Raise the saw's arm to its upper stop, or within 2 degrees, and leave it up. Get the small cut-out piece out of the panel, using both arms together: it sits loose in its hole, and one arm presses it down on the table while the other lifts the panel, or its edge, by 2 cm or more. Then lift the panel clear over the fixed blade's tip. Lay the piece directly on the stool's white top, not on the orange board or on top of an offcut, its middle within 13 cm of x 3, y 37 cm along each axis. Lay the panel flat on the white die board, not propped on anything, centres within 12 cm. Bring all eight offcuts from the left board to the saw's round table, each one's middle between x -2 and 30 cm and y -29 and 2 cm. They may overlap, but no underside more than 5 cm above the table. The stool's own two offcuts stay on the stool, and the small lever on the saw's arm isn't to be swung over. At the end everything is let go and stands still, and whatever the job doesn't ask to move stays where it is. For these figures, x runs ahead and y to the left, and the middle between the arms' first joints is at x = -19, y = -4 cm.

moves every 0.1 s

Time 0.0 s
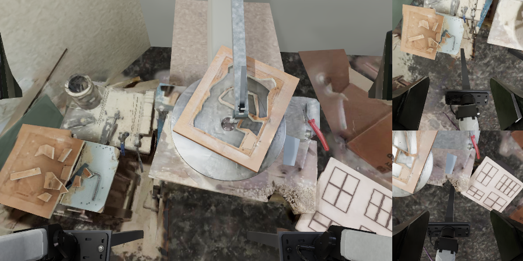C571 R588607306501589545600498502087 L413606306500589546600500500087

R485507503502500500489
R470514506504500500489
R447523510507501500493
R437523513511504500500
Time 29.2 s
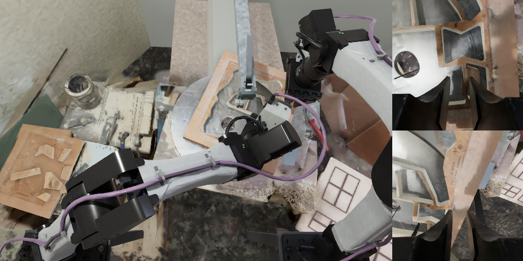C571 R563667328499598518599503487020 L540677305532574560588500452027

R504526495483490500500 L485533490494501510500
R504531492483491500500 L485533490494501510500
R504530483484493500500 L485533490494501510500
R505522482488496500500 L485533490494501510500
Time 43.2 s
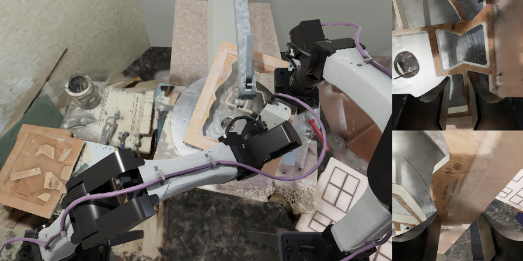C571 R563673324502599514600498496051 L540677305533573559588500452026

R499495505 L484533490494501510500
R498495505 L484533490494501510500
R499495505 L484533490494501510500
R499495505 L484533490494501510500
R498495506 L484533490494501510500
R499496506 L485533490494501510500
R499495506 L485533490494501510500
R498495506 L492512495497500504500
R498495506 L500492500501499499500
R499495506 L499479498
R499496506 L497467497
R498495506 L494450490
R499495506 L492433483
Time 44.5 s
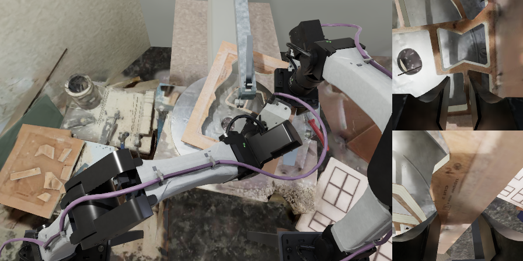C571 R562673324501599513600500494051 L538676304530576558588502452027

R500496507 L484421472502499497500
R502496507503498499490 L477414464503499495500
R503479505498498499490 L467417464504498495500
R503460503493498500490 L458428466503498496500
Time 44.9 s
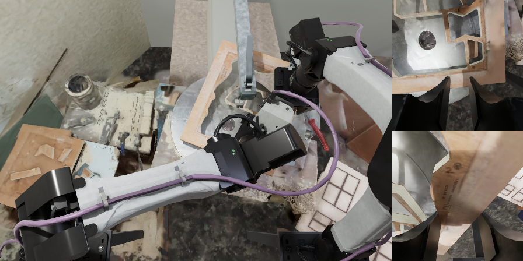C571 R562669324502599513600499494051 L531654295532575558587501450027

R517449503491500501490 L460447475502497498500
R532454498488502501490 L466459481501497498500
R563481487485508501490 L480473487501497498500
R584501482484511501490 L489482490501497498500
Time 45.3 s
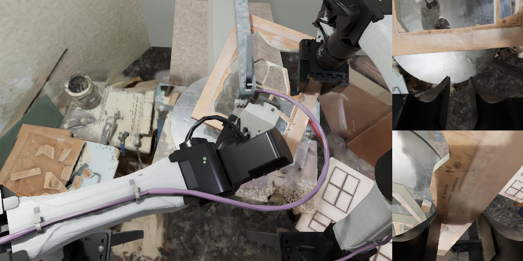C571 R574651328503599513599499486051 L522645290531575558587503451027

R593519479486512502490 L496485493501498497500
R592525482490512503490 L499485495502498496500
R583536478493515504490 L500484496502498495500
R576548471494519505490 L501484496502498495500
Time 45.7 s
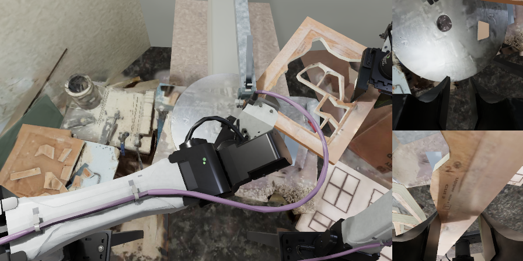C571 R606654320505600506593497464051 L521645290530576558587503451027

R566565462496522505490 L501484496502498495500
R559574457497524505490 L501484496502498495500
R554577456500525504490 L501484496502498495500
R554574460503526502490 L501484496503498495500
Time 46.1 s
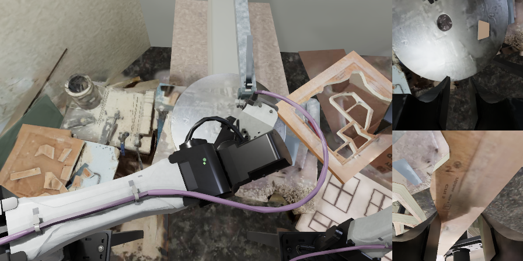C571 R626672302503600498579497439051 L521646289529576558587503451027

R553575458504527500490 L501484497503498495500
R549578454503529501490 L501484497502499495500
R540580447503530501490 L501485498502499495500
R534580441503531501490 L501485498502499495500
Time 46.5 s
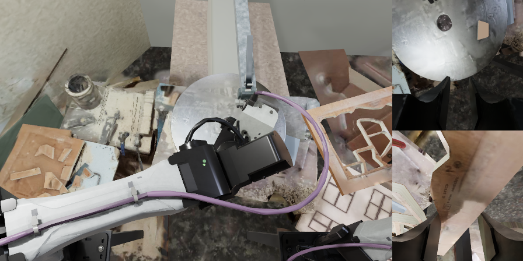C571 R642691283503600499554497416051 L521645289529576559587503452027

R525578436503531501490 L501485498502499495500
R519576433503531501490 L501485498502499495500
R511574430503530500490 L501486498502499495500
R504572428503529500490 L502487498502499496500
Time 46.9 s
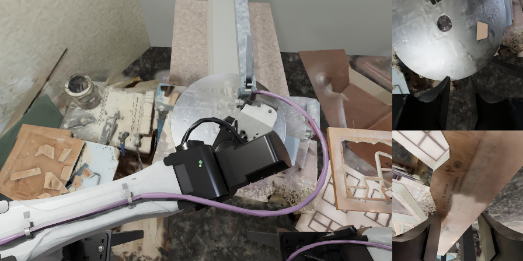C571 R648710258502600498521497402051 L520643289531575559588502452027

R499572428503529500490 L502492499501499497500
R497572428503529500490 L503496500
R496579436503527499490 L514508502499500500514
R494585445503525499490 L526519503497501501514
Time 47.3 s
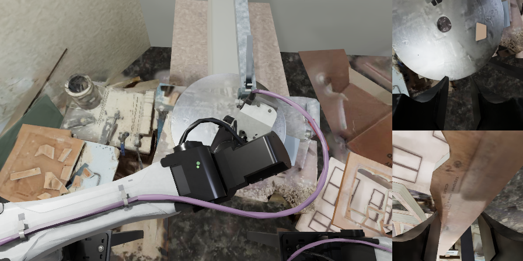C571 R649730233501600497486497401051 L521642289531574559588501452035

R495593464503515499490 L543535506493501503509
R500596477503507498490 L556550507490502505500
R502587492502501497490 L553557508488503505526
R498578500502498498490 L545557508488504505526
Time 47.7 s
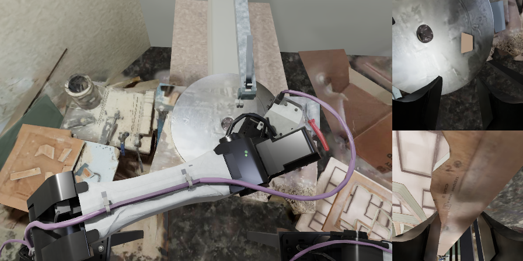C571 R650756224502600497474497403051 L535655292528579555587503451057

R492560503503497499490 L530551513490503503517
R488548504503498500490 L521547519493502501500
R484536505503498501490 L511544525495502500500
R483530506503498502490 L511540530497502499500
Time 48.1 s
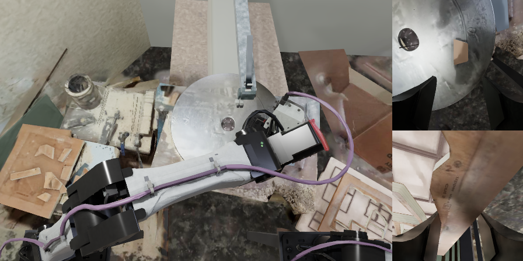C571 R652767223504600496475497403051 L539667297525582551588503452066

R482526506503498502490 L513530522498503498500
R480524506503498503490 L513522512498504498500
R478524506503498503490 L513514505498504498500
R477524506503498504490 L513510503498504498500
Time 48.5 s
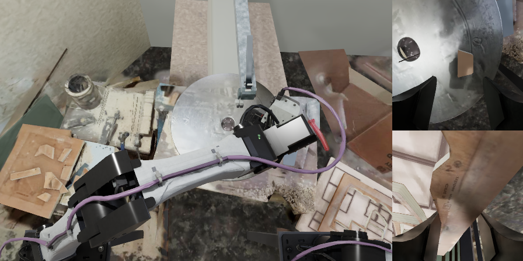C571 R653769223505600496475498403051 L540671300525583550588502452066

R477524506503498504490 L511511503498504498500
R477523506503498504490 L511511503498504498500
R476521506503498504490 L510511503498504499500
R475519506503498504490 L509512503498503499500
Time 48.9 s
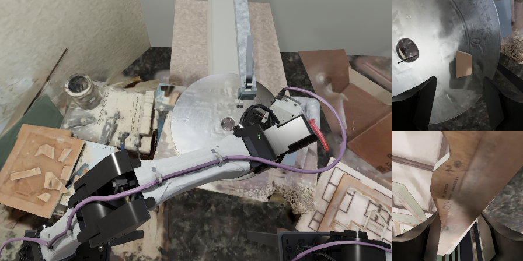C571 R654771223506600496475498403051 L540671300526582550588502452066

R475518506503498504490 L509512503498503499500
R475518506503498504490 L509512503498503499500
R475518506503498504490 L509512503498503499500
R475518506503498504490 L509512503498503499500
R477516506503498504490 L509512503498503499500
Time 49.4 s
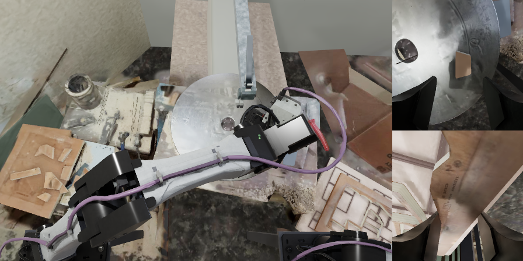C571 R651773224504600498475499403051 L541672300527583550587501451066

R483510504502498503490 L508511503498503500500
R491505501 L505507503
R493503500 L502502503
R493503500 L501499502
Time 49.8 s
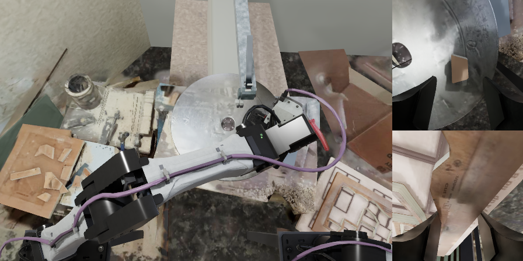C571 R649775225504600499476500403051 L542674300527583548586501449066

R493503500 L501499502
R492503500 L501499502
R493503499 L501499502
R493503499 L501499502
R493503500 L500499502
R493503500
R493503499
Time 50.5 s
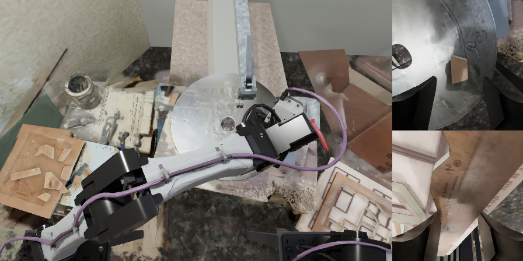C571 R649775225504600499477500403051 L543674301528583548586500449066

R492503499
R492503499
R493503499
R493503500
R495503500499500502521 L500509501500501500500
R498503500499500502521 L501518502500502500500
R498503499499500502519 L500522501
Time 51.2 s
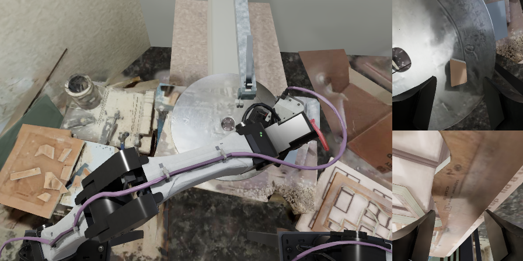C571 R651775225505600500477501403069 L544674302529583548586500448066

R494503499499501503500 L497526499
R489488499499501504500 L495524497
R486472499499501504500 L496520497
R487449499499501504500 L497517498
